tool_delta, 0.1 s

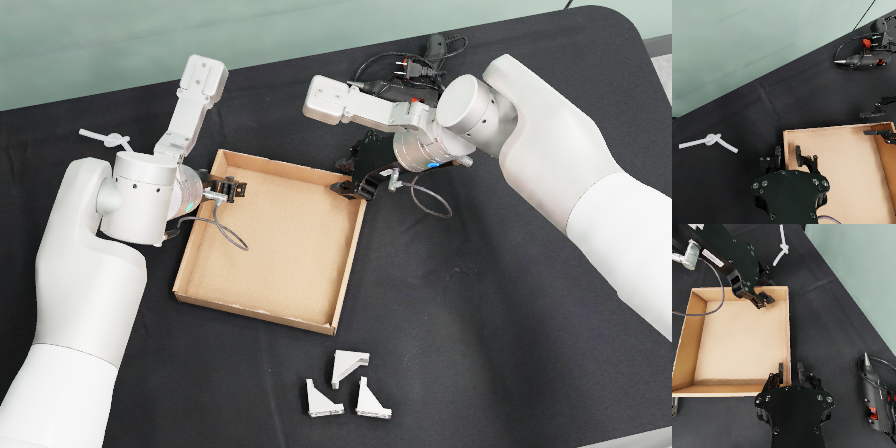R 11 941 455, -57 81 13, 22 0 97, 26. L -157 942 449, 14 86 50, 96 -1 -27, 29. Camera 976, 0 92 38, 100 0 0

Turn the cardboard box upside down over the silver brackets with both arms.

R498498506500499500474 L500499504500500500471
